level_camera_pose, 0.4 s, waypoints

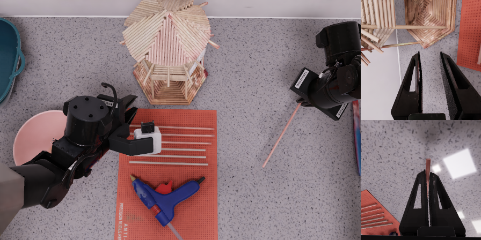R 258 795 290, -14 97 18, 83 22 -52, 3. L -81 764 266, 41 59 69, 0 76 -65, 24. Camera 857, 2 95 30, 100 -2 0
R564699323486597518583522448003 L480691317541559569500576435024

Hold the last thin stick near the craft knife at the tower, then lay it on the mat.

R551695319482589542549545425000 L480691317541559569499576435024
